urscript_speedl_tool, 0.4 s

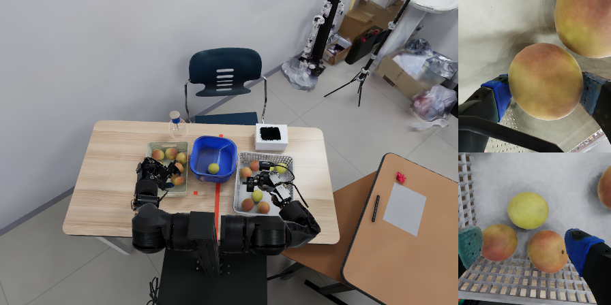R 156 1121 464, -4 97 23, 100 5 -4, 64. L -214 1197 533, 49 86 14, 59 -45 67, 51. Camera 1231, 2 87 49, 100 -2 0

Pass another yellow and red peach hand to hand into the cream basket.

speedl(in_tool([0.001, 0.000, -0.001, 0.00, -0.01, 0.00]), a=5) # right
rq_move(83) # right
speedl(in_tool([-0.001, -0.003, 0.001, 0.00, 0.00, 0.00]), a=5) # left
rq_move(130) # left
